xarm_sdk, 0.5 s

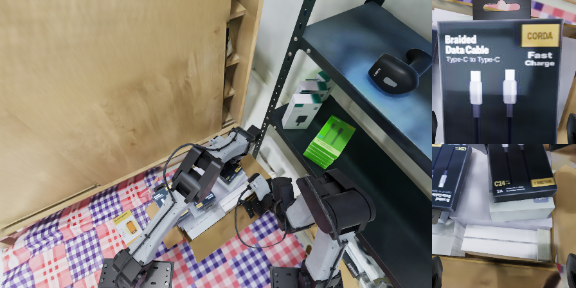R 286 -100 337, 51 52 -69, 71 -70 0, 97. L 424 1 295, 14 29 -95, 78 -63 -8, 98. Camera -8 31 1226, 49 1 -87, 4 -100 2
right.set_servo_cartesian([285.8, -100.4, 336.8, -179.9, -46.5, 45.5])
right.set_gripper_position(843)
left.set_servo_cartesian([423.8, 1.2, 295.2, -175.2, -17.9, 49.6])
left.set_gripper_position(844)

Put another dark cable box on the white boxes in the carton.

right.set_servo_cartesian([286.0, -100.4, 336.8, -179.9, -46.5, 45.5])
right.set_gripper_position(850)
left.set_servo_cartesian([418.5, 4.7, 280.0, -173.3, -17.9, 49.0])
left.set_gripper_position(850)
